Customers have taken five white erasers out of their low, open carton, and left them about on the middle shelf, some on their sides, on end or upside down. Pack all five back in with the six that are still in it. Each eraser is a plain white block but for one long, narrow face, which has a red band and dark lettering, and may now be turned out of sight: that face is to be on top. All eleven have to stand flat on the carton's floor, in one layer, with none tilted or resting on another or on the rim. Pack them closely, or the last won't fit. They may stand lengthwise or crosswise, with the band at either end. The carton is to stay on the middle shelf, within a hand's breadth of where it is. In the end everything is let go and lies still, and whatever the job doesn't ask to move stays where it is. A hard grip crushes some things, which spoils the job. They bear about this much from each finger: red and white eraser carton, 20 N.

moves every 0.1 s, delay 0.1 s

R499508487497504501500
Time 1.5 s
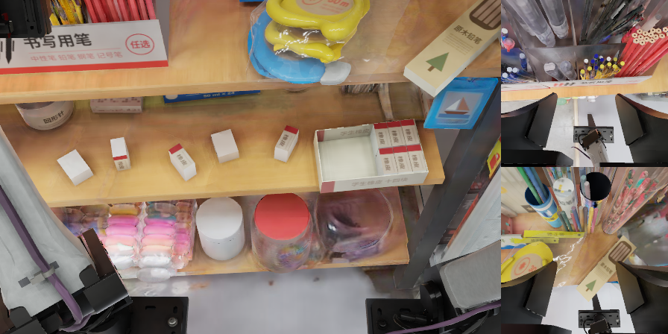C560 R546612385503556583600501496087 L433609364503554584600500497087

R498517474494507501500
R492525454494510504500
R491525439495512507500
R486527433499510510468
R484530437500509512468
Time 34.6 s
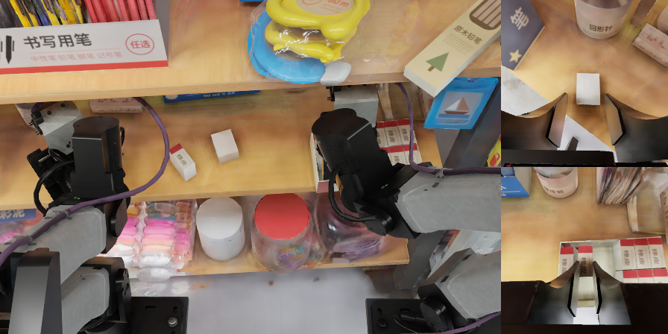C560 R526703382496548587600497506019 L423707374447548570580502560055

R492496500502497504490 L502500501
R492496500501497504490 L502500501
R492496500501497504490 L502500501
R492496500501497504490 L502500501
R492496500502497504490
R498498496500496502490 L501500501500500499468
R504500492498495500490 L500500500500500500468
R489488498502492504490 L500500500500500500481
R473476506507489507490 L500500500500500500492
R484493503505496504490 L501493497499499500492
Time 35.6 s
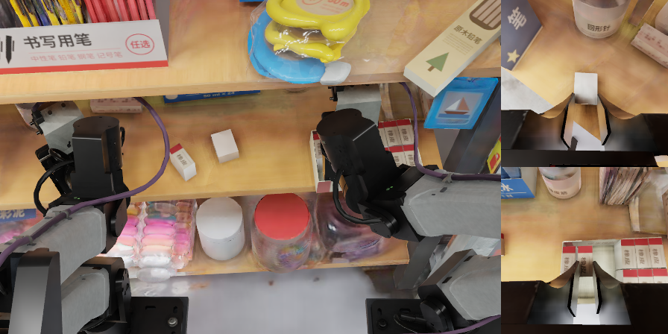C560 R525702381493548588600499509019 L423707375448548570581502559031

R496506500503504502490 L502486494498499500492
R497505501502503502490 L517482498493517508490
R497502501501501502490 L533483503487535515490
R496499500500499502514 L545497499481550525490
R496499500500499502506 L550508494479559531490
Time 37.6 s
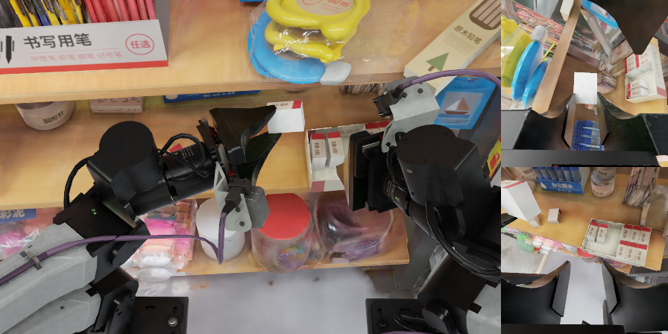C560 R527672355459545579591513540047 L503658360595495531517591463030

R498436454488447473500 L530436471529522489490
R490435464490448479500 L521453478522516491504
R485436472491451487500 L515464482516512493500
R483449483492460495500 L507480491508506496490
R481458490492467501500 L502494498502502498490
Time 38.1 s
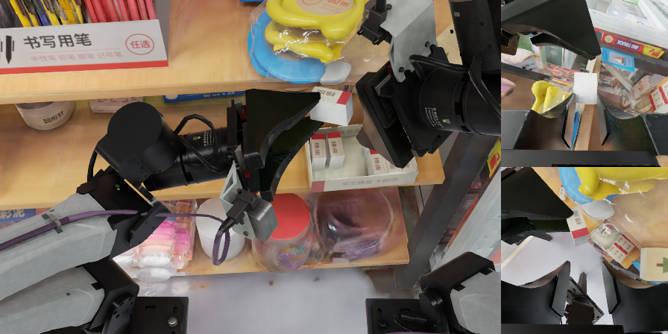C560 R526642350444563553569500573047 L513644353598483507518597482030

R482476491493474503500 L500498500
R483486491494479504500 L501498500500500499504
R488496489496486503500
R494498491498492502500 L501500500499500500490
R497496491500495502500
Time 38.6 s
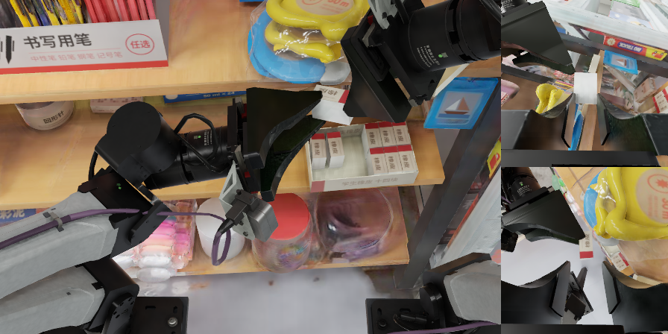C560 R520633353434568531548507587047 L513642352598482505519597484030

R497496492501495502500
R497496492501495502500 L501500501499500500504
R497496492501495502500
R497496492501496502500 L501500501499500500490
R497496492500496502500
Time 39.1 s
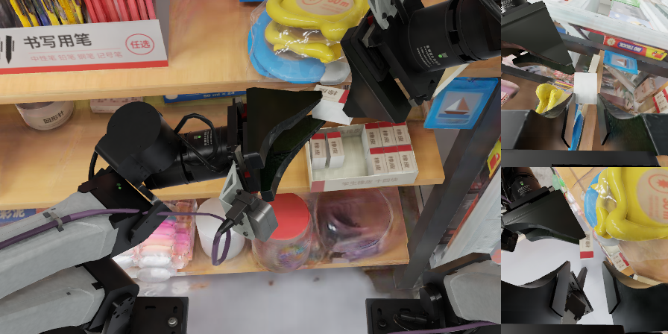C560 R520633353434568531548507588047 L513642352598482505519597484030

R498496492500496502500
R498496492500496502500 L501500501500500500504
R498496492500496502500
R498496493500496502500 L500499500500500500490
R498496493500496502500
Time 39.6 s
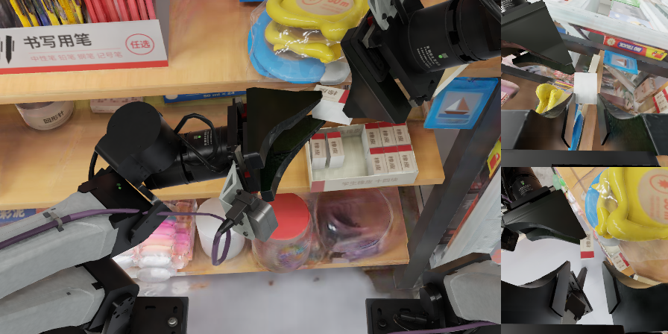C560 R520633353433568530547507588047 L513642352598482505519597484030

R498496494501497502500
R498496495501498502500 L501500500500500500504
R499496495
R499496496 L501500500500500500490
R499496496
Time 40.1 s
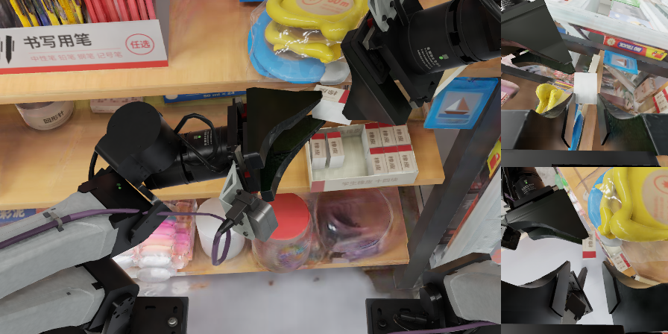C560 R520633352433568529546507589047 L513642352598482505519597484030

R499496495
R499496495 L500499499500500500504
R499496495
R499496495 L500499500500500500490
R499496495
